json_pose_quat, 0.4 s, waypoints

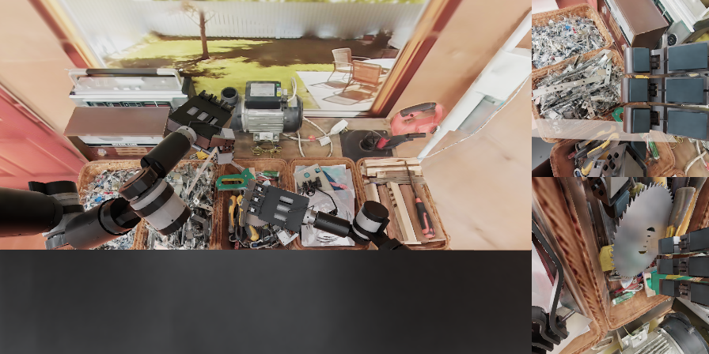R 319 -13 62, 36 -6 -93, -79 -55 -27, 75, tips -111 -55 138, -131 -138 137, -106 -158 137, -82 -178 129. L 416 133 271, -27 26 -93, 93 34 -17, 0, tips -113 77 120, -78 72 104, -55 89 106, -34 108 99. Base. Head 0 63. Camera 42 0 864, 45 -1 -89, 0 -100 1
{"right": {"position": [0.319, -0.013, 0.062], "rotation": [0.061, -0.862, 0.471, -0.178], "gripper": 0.075, "thumb": [-0.111, -0.055, 0.138], "index": [-0.131, -0.138, 0.137], "middle": [-0.106, -0.158, 0.137], "ring": [-0.082, -0.178, 0.129]}, "left": {"position": [0.416, 0.133, 0.271], "rotation": [0.189, -0.575, -0.796, -0.027], "gripper": 0.000, "thumb": [-0.113, 0.077, 0.120], "index": [-0.078, 0.072, 0.104], "middle": [-0.055, 0.089, 0.106], "ring": [-0.034, 0.108, 0.099]}, "base": [0.000, 0.000, 0.000], "head": [0.000, 1.100]}

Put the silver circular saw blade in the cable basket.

{"right": {"position": [0.331, -0.009, 0.061], "rotation": [0.062, -0.861, 0.471, -0.181], "gripper": 0.074, "thumb": [-0.111, -0.055, 0.137], "index": [-0.131, -0.139, 0.137], "middle": [-0.106, -0.159, 0.136], "ring": [-0.082, -0.179, 0.129]}, "left": {"thumb": [-0.113, 0.077, 0.121], "middle": [-0.055, 0.089, 0.105]}}
